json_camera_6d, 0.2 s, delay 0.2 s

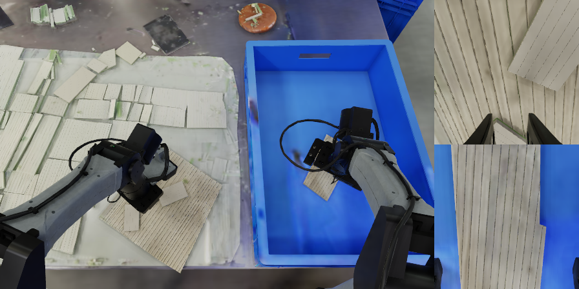R 294 57 815, 14 17 98, 87 46 -21, 98. L -176 133 783, 1 43 90, 77 58 -28, 27. Camera 810, 0 -42 -91
{"right": {"position": [0.294, 0.057, 0.815], "rotation": [0.480, -0.874, 0.081, 0.865, 0.456, -0.207], "gripper": 0.098}, "left": {"position": [-0.176, 0.133, 0.783], "rotation": [0.644, -0.695, 0.321, 0.765, 0.580, -0.280], "gripper": 0.027}}

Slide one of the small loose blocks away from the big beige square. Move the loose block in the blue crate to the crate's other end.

{"right": {"position": [0.294, 0.059, 0.818], "rotation": [0.481, -0.872, 0.087, 0.863, 0.455, -0.219], "gripper": 0.098}, "left": {"position": [-0.177, 0.135, 0.784], "rotation": [0.653, -0.680, 0.334, 0.757, 0.586, -0.287], "gripper": 0.026}}
